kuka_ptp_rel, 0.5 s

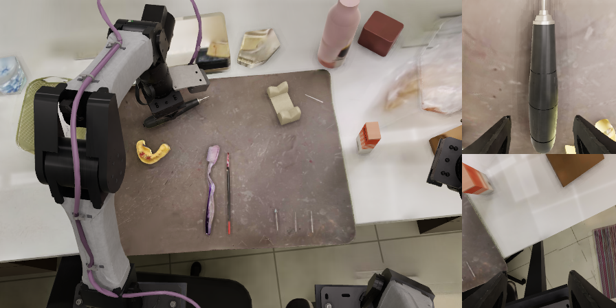R joints -25 66 66 -76 -1 -5, 199 -318 214, 23 -8 -97, -34 -94 0, 46. L joints -7 123 92 -59 0 57, 402 180 52, 0 1 -100, -90 -44 0, 47. Camera -3 -5 861, 34 5 -94, 2 -100 -5

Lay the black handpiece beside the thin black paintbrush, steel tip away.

R: GRIP(45.7)
L: PTP_REL {A1 0.12, A2 0.87, A3 -1.70, A4 2.61, A5 0.00, A6 0.11}
L: GRIP(47.6)
